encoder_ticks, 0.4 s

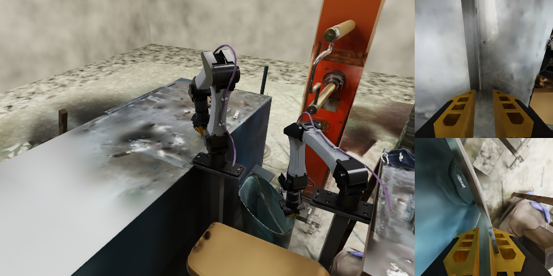R joints 42 177 69 24 8 10, 229 -57 407, 16 -4 -99, 52 -85 12, 11. L joints 47 81 38 -41 8 50, 172 380 785, 19 -1 -98, -6 -100 0, 23. Camera -755 -122 1413, 75 40 -53, 47 -88 0
2524,4060,2831,2316,2140,2158,11,2584,2966,2484,1584,2144,2614,23

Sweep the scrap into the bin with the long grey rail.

2513,4076,2796,2306,2135,2151,0,2584,2966,2484,1582,2150,2614,24
